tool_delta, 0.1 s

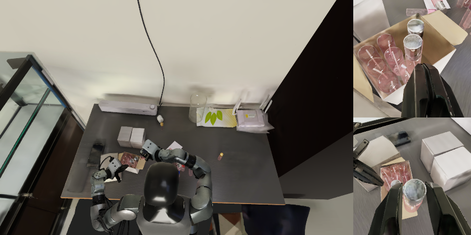R -164 900 397, -80 49 36, 44 6 90, 22. L -265 1013 358, 66 52 54, 62 2 -79, 0. Camera 1103, 1 83 56, 100 -1 0

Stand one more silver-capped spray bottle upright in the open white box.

R505469531498492498489 L494501500500498497500
